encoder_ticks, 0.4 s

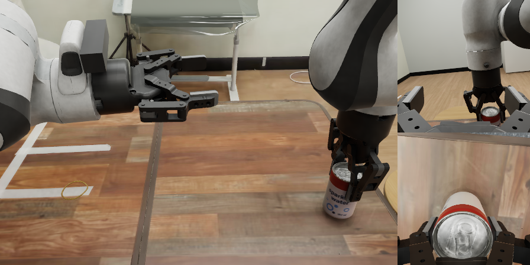R joints 12 0 -9 -159 1 159 42, 385 -229 72, 0 1 -100, -100 -9 0, 50. L joints 4 3 -5 -153 -97 94 119, 405 3 258, 14 -99 0, -98 -14 -15, 85. Camera -35 18 465, 83 0 -56, -1 -100 -2
2187,2054,1942,240,2058,3858,2526,50,2094,2078,1997,312,940,3115,3403,85

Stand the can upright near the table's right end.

2188,2052,1942,239,2057,3858,2528,10,2094,2078,1997,312,940,3115,3403,85
